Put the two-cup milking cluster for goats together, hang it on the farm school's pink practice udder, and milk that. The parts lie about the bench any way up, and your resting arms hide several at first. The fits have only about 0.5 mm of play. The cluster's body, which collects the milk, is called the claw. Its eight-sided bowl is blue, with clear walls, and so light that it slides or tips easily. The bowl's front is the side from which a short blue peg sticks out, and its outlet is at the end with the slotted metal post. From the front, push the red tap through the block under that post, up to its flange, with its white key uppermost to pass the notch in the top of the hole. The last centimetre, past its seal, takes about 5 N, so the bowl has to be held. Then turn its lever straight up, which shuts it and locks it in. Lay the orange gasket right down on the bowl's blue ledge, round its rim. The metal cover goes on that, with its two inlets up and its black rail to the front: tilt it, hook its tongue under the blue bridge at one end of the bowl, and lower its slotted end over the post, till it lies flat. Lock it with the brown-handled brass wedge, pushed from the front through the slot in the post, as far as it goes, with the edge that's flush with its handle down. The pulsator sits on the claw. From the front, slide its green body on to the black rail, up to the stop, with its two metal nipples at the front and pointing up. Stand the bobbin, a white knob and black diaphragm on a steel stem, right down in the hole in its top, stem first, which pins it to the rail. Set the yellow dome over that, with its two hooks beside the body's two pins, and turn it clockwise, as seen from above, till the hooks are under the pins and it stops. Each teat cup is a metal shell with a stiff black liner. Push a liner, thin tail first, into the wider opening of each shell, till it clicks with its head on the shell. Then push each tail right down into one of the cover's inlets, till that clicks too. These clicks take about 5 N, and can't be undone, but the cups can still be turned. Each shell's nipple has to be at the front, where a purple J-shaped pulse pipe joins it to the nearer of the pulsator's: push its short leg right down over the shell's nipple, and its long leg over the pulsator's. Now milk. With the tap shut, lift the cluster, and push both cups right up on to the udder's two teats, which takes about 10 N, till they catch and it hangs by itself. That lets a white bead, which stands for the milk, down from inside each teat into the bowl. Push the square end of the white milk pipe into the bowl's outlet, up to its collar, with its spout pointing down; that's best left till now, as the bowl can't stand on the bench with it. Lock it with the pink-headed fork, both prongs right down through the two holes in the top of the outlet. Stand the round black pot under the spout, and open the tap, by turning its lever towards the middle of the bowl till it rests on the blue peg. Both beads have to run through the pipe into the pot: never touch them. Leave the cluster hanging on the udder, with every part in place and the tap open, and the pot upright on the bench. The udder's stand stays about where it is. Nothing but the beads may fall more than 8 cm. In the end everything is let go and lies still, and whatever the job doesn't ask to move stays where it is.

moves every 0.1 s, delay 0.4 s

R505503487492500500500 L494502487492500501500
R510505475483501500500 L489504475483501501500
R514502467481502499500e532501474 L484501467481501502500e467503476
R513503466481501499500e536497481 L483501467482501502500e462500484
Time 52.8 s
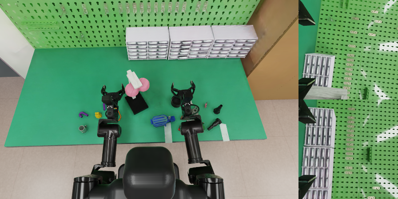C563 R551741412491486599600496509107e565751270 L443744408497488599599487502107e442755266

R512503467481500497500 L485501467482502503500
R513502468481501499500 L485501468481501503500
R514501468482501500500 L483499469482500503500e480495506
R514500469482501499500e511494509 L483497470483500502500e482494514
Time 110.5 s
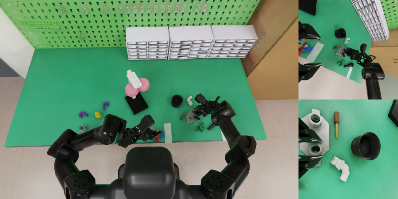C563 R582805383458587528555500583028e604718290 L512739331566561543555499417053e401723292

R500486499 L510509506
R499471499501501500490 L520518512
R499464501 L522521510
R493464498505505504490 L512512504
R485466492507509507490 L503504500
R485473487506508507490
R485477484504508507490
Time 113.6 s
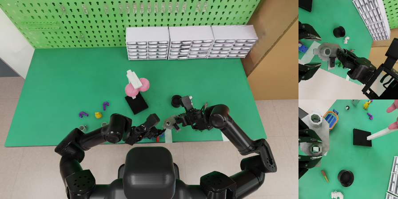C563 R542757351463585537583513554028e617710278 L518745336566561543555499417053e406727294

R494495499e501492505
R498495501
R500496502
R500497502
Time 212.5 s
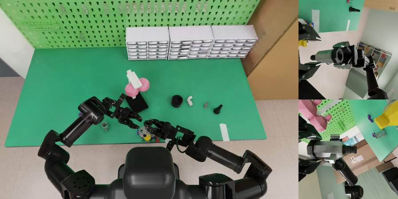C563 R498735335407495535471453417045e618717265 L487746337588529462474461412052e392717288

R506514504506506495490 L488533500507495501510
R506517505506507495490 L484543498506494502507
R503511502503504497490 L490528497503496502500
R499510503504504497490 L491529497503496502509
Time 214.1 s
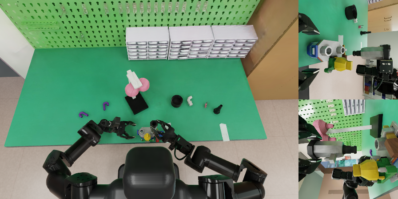C563 R506752340422499563438492422045e616724260 L479790340592540496498495400077e393731273

R498502499501501500490 L503513497
R499502500502502499490 L503512497500499501500
R498502500 L503512497
R498502500501501499490 L503512496501499501500
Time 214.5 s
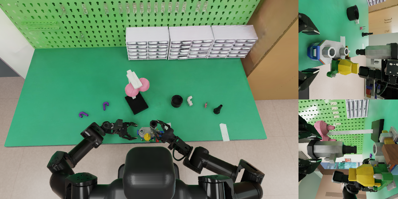C563 R505753341425497566434498425045e614726259 L482795340592540499500498400077e396734273

R499502500502501499490 L502512497
L500510496
L499507496
L499506496
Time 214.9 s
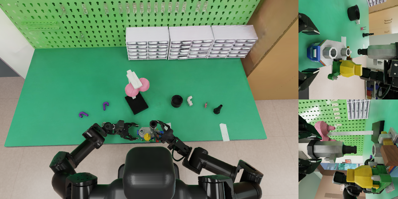C563 R505754341426497567433500426045e614727259 L484798340592540501501500400077e398736273

L499505497
L499505497
L499505497
L499504497
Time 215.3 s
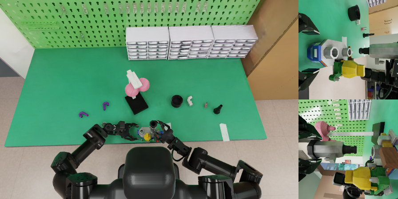C563 R505754341426496568432502426045e613727259 L484799340592540502502501400077e399737273

L499503499
hold
hold
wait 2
R500503500 L509504499
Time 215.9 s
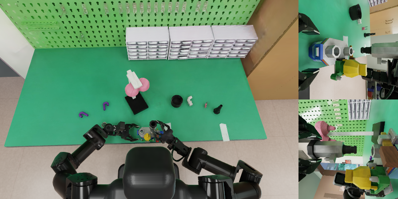C563 R505754341426496568432502426045e613727259 L484801340591541502502500400077e399737273

R500506500 L516507500
R499507499 L517507500
R499506499 L513505501
R499506499 L510504502
R500505500 L509503502
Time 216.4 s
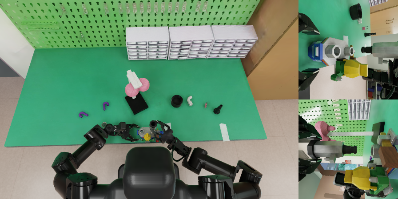C563 R505755341427496568432502427045e613728259 L486802339591541502502500400077e400737273

R499504500 L507503502
R499503500 L505502501
R499505499 L502501501501500500466
R500507499 L500500502501500500466
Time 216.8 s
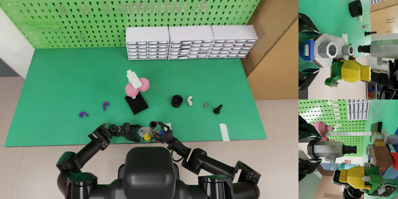C563 R505757341427496568432502427045e612729259 L491804339591541501502500400077e403740274

R500507499 L500500502500500500475
R500504500 L500500501500500500488
L500499501500500500488
L500500501500500500488
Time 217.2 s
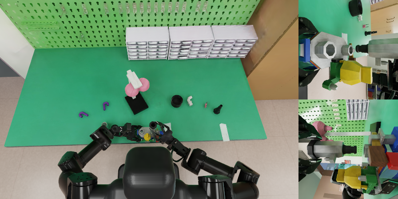C563 R505759341427496568432502427045e611730259 L493805339591541502502500400062e405740274

hold
hold
R500501499499502499490
R500502498497503498490
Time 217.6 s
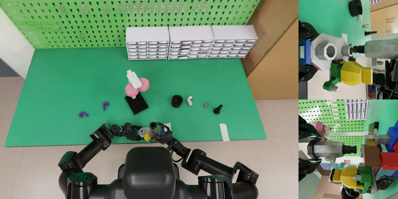C563 R505760341427496568432502427045e611730258 L493805339591541501501500400056e405740275

R499503497
R501504499
R501506500
R500506500
R500505500
R500505500
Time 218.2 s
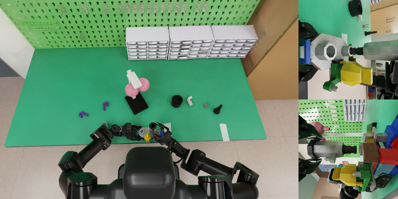C563 R505761340428499570430501428045e611730258 L493805339591541501501500400056e405740275

R500503499
R500502499
hold
hold
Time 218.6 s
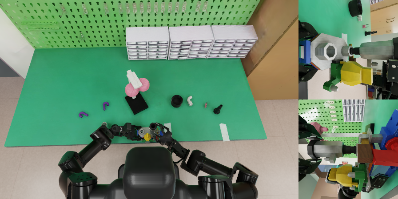C563 R505763341428499570430501428045e610731258 L493805339591541501501500400056e405740275

R500505500
R500508500
R500509500
R500508500
R499506500
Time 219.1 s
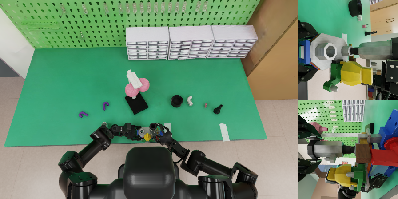C563 R505764341428499570430501428045e610731258 L493805339591541501501500400056e405740275

R500507500
R500507500
R500506500
R500504500
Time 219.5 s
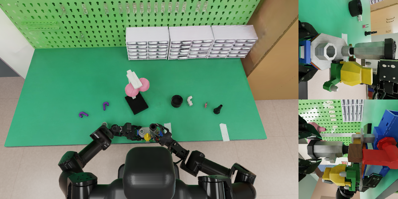C563 R505767341428499570430501428045e609733258 L493805340591541501501500400056e405740275

R500504499
R500504499
R500504499
R500504500
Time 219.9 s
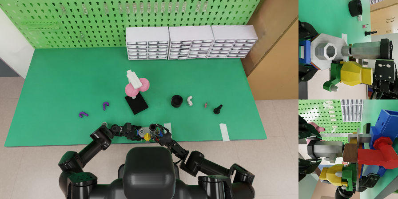C563 R505768341428498570430501428045e608733258 L493805340591541501501500400056e405740275

R500504500
R501503499
R501503499
R501503499
R500503499
R500503499
R501503499
R501503499
R500503499500500500514 L500500500500500500517
R500503499500500500514 L500500500500500500517
R500501500500500500512 L500499500500500500514
R499494502
R499494502
R500495502
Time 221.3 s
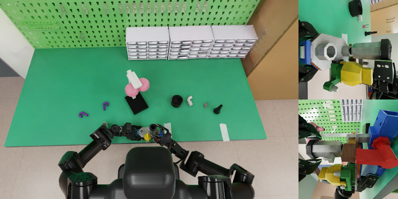C563 R505770340428499570430501428050e608734258 L493805340591541502502500400063e405740275

R500496501
R510498491 L487493500
R521500480 L473488500
R522505480 L472490500
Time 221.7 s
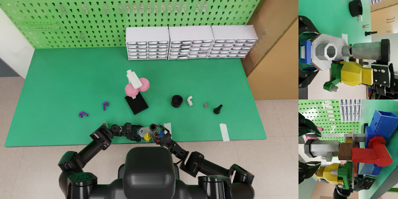C563 R505770340428500570430501428058e608734257 L493805340591541502502500400072e405740275

R524508488493505501500 L476494498501493498500
R528508494488509504500 L475495496503486495500
R528510498486511506500 L477501493502487496500
R526510502486512506500 L486503492500490497500
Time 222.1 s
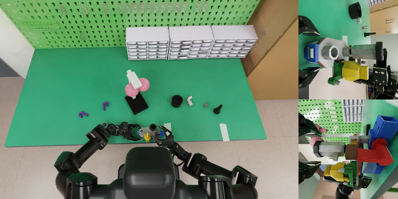C563 R509768336428498569430501428058e611731255 L486802340591541502502501400072e401738273

R524509504485511506500 L491501495501491497500
R525509505485511506500 L490501495501492497500
R525508505486512506500 L490502495501492498500
R524508504486511507500 L490501496501491498500
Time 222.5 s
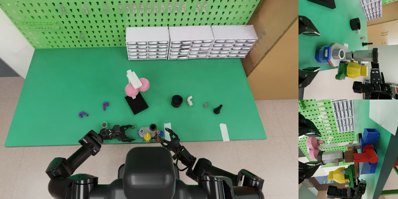C563 R520771336438505578422486439058e615727251 L478800340592536518518504402072e394736266

R523508504487510509500 L491501495501491497500
R524508504487511510500 L491502495500491497500
R523508503487510511500 L491502494500491498500
R522507504488510511500 L490501495501491498500
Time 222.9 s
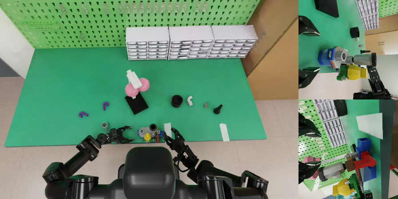C563 R529774339450517585416466458058e617723250 L474799340590532531531506405072e392735260

R523507504488510511500 L490501494501491498500
R522506503488510512500 L491502494500491498500
R522506504489510512500 L491501495500491498500
R522506504490509512500 L491501495500491498500
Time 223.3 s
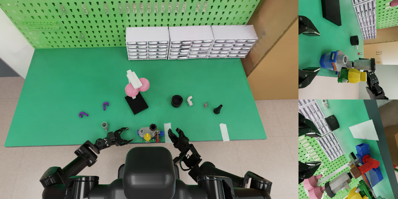C563 R538777341460527588418447479058e619721248 L470799339586528544544506410072e390735255

R522507504491509513500 L491501495500491498500
R522506504491509514500 L491501495500491498500
R521507503491509515505 L491501495500491498495
R522505504492509514505 L491501495500491498495
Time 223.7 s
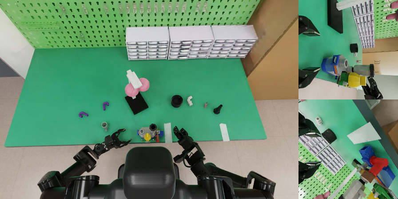C563 R547780343468535588427431501058e621718248 L466799338579525556556506417072e389734251

R522506503492510514505 L491501495500491498494
R522506504493510515500e503493496 L491501495500491498500
R521506504493509515500 L492501495499491498500
R522508503493509515500 L492501495499491498500
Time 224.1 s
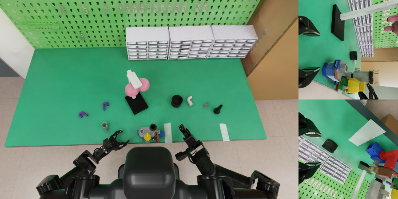C563 R555782346471540587445419519061e623715248 L462799337572522566567506426070e388734247

R523507504495509515500 L492501496500491499500e503502486
R523507504496510515500 L492501496500490499500e503503486
R523508504496510515500 L492501496499490498500
R522508504497510515500 L492501496499491498500
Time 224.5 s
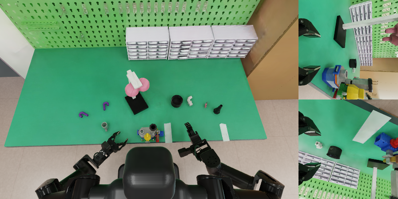C563 R563784348473543586469411534064e624712247 L458799336562520575576504436066e388734243

R523508505497510515500 L492501497499491499500
R522508504497510516500 L492501497499491499500
R521508504497510516500 L493501497500491499500
R521508504497510516500 L493501496500491499500
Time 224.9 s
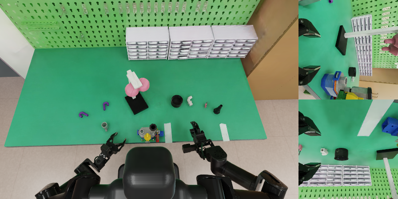C563 R571786350475542587496409542064e625710246 L454799336551519584585503447066e389734239

R521508505498510516500 L492501497499491498500
R522508506499511516500 L492501498499490499500
R521508506500512516500 L492501498499490499500
R521508506501512516500 L493501497499491499500
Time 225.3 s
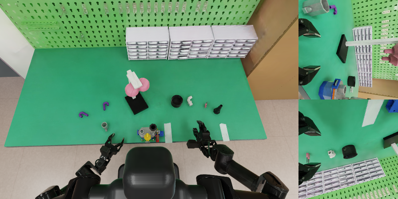C563 R579788353478540589524414544064e625711245 L450799336540519590591502459066e390735236

R520509505501511516500 L492501498499491499500
R521509505500512516500 L492501499499491499500
R521509506500512516500 L492501500499491500500
R519508506501512516500 L491502500499491500500
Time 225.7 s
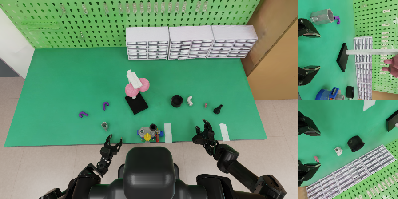C563 R587790356483535592550423539064e623714244 L445799335527519594596500473066e391736233

R520508507501512515500 L491502501499491499500
R520507509502512515500 L491502502499490499500
R521507512503513515500 L490502504498490500500
R521508513503513515500 L490502504498491500500
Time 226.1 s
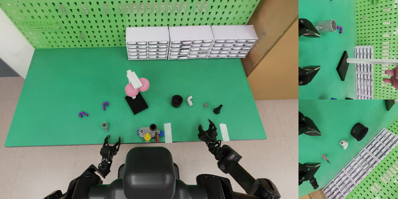C563 R595793359490532594573437528064e619721242 L441799336513520597599500486066e393737231

R520508515503513515500 L490502506499491499500
R521508516503514515500 L490503507499490499500e512509497
R521507517504514515500 L488504509499490500500
R521507517504514514500 L487503509499490500500
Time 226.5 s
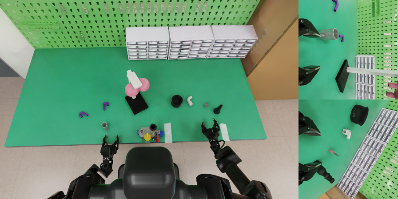C563 R603796363501528596588454513064e614729242 L437799337500522598600500500066e396739230

R519507516503513513500 L489503509499491500500
R515505514503511511500 L491502508499493500500
R512503511503509509500 L493502507499494500500
R507502507502505506500 L496501504499496500500
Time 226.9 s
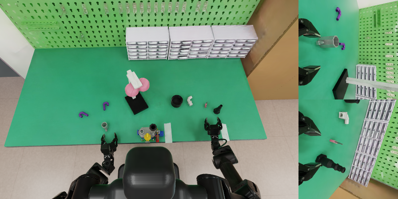C563 R611799369514526596596474493064e606737245 L432800340486523596599499514066e399741230

R506502505501504505500 L497501503500497500500
R507503505501504504500 L496501503500497500500
R507503505501504504500 L496502503499497500500
R506502505501504505500 L497501503499497500500
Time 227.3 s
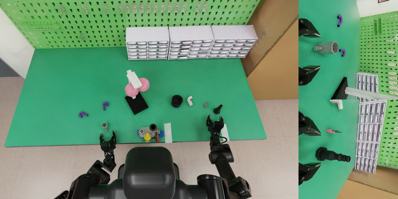C563 R617801374523525594597488479064e600742249 L428801343477525594597500524066e402743231

R506501505501504504500 L497501503
R506502505501504504500 L498501504500497500500
R506503504501503504500 L497501503
R503502502
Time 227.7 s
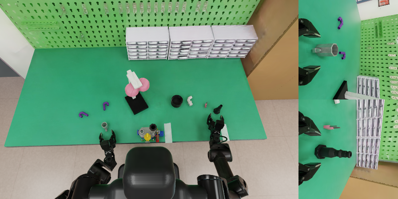C563 R619802375527525593596494474064e597743252 L427802344473525593596501528066e403744231

hold
hold
hold
hold
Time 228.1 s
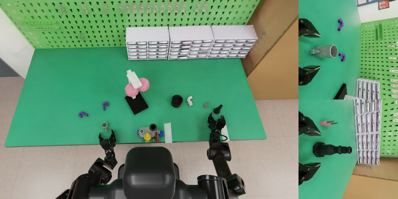C563 R621803377530526592595499469064e595744254 L426802345470525592595500531066e404745232

R503502507 L498503507
R505504513 L497505513
R504502515500501500500 L497504514
R502501513 L497502512
R501502511 L498502509
R501502509 L498502508
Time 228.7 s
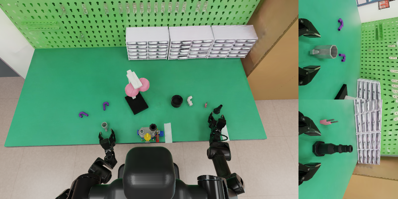C563 R623804378530526592595500469064e594744256 L425803346470526592595501530066e404745233

R501502508 L499502507
R501502508 L498502507
R501502508 L499502507
R500501506 L499502505
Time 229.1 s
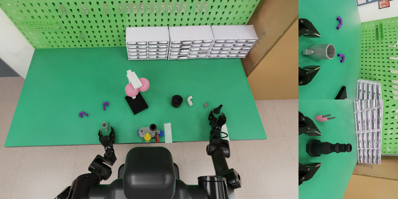C563 R624805383531526592595500468064e592745262 L424804351470525592595501531065e405747236

R499500503500500500466 L500500503500500499460
R499500501500500500466 L500500501500500499460
R499500501500500500476 L501500500500501500470
R499500501500500500488 L501500500500501500488
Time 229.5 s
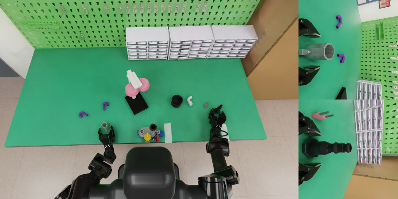C563 R625805386531526592595500468064e590745266 L423805353470525592595501531065e406747238

R499500500500500499488 L500500500500500500488
R499501500500500499488 L500500500500500500488
hold
hold
